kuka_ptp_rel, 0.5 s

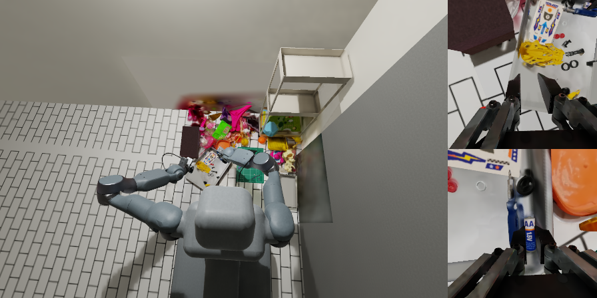R joints 0 90 -98 46 88 -33 2, 505 23 15, 18 9 -98, 84 -53 11, 13. L joints 3 -22 80 -108 -89 18 -27, 389 266 157, 40 -14 -91, -35 -94 0, 24. Camera 10 2 1552, 36 2 -93, 6 -100 0

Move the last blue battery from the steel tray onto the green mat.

R: PTP_REL {A1 6.72, A2 -6.33, A3 1.24, A4 12.02, A5 1.71, A6 -2.18, A7 2.09}
R: GRIP(0.0)
L: GRIP(24.8)
